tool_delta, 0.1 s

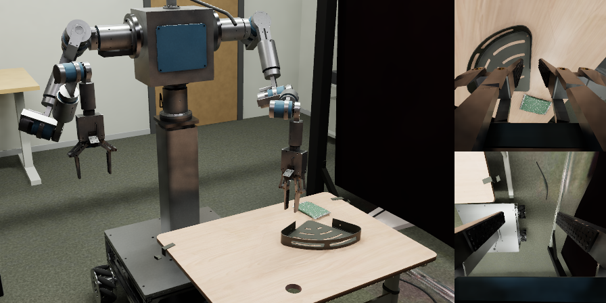R -445 672 1596, 1 100 -4, -89 -1 -45, 93. L 230 822 1674, -2 100 -4, -81 1 58, 31. Camera 933, 0 34 94, 100 0 0

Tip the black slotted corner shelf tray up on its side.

R500500500 L507502518500500503499
